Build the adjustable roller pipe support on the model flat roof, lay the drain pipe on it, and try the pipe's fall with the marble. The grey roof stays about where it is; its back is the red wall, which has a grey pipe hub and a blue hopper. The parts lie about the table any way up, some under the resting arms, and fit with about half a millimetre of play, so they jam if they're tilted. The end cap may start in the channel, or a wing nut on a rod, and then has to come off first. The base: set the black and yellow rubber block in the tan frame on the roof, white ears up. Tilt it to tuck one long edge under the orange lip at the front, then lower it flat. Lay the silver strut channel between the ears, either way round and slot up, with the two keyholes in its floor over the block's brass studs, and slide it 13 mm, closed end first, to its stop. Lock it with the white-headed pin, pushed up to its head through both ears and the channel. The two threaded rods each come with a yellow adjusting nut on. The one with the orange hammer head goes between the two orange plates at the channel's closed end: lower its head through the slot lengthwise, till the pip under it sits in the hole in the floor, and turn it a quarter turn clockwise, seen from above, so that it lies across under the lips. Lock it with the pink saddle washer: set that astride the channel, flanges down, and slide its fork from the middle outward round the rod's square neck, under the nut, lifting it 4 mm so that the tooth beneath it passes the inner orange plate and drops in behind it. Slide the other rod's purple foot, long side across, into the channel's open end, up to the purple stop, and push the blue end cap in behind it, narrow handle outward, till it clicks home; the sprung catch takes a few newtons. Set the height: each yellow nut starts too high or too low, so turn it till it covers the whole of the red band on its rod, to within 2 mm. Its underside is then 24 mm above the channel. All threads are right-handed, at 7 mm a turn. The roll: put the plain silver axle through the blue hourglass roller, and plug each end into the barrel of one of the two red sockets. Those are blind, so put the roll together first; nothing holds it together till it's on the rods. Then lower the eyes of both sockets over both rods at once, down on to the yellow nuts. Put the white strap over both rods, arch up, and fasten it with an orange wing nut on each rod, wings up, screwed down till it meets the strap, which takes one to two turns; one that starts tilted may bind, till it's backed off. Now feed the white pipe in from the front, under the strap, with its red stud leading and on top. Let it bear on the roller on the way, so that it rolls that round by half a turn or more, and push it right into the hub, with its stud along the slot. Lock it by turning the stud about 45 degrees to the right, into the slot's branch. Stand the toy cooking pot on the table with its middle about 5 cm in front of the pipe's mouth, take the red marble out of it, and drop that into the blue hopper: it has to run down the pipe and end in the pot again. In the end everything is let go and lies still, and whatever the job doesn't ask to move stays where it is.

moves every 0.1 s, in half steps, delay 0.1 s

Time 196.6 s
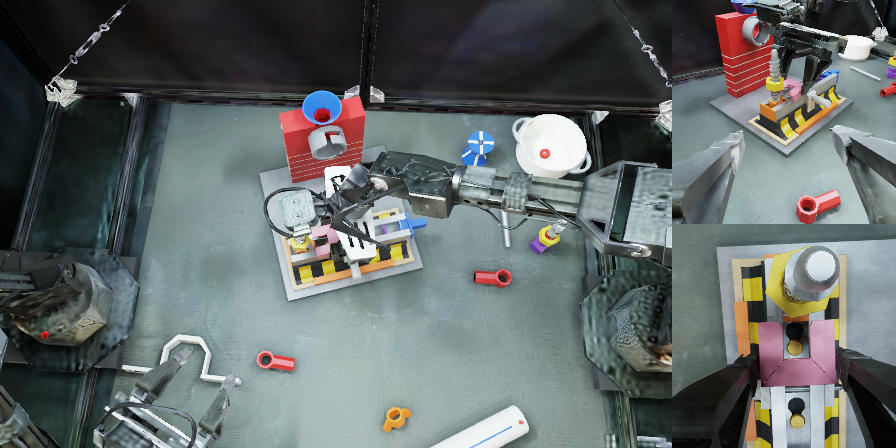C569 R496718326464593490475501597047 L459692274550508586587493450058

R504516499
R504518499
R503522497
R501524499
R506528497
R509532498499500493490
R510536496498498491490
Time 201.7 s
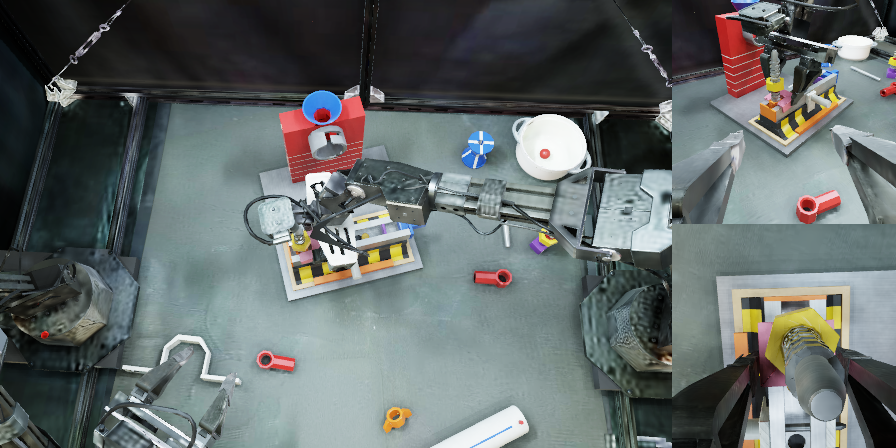C569 R489721324465593490474501597047 L459692274550508586587493450058

R485500498
R493498498
R499498499
hold
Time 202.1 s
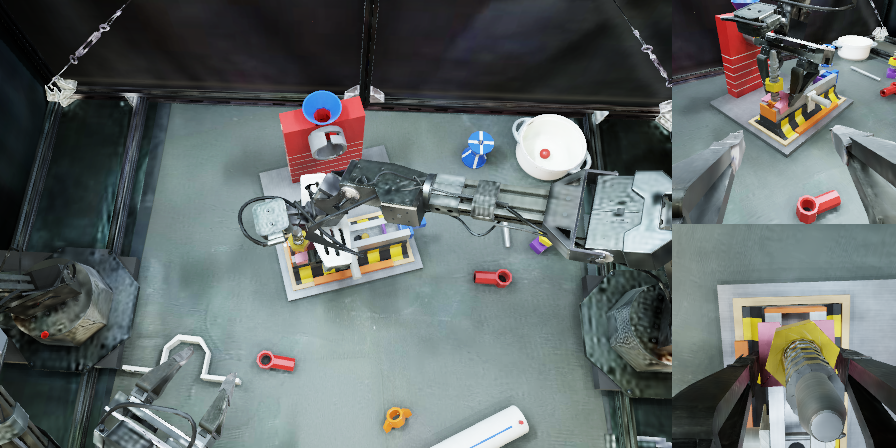C569 R488721324465593490474501597047 L459692274550508586587493450058

hold
hold
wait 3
R497496497
R500498500
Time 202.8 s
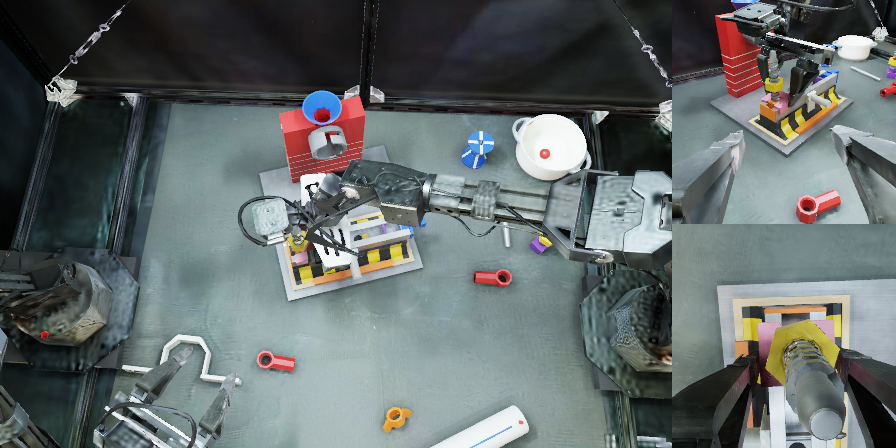C569 R488721324465593490475501597047 L459692274550508586587493450058

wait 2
R503496503
R508494506500502500490
R501492513501502507490
R495492515502502514490
R497496511499502517490
R500498508498502518490
R504502504496502514490
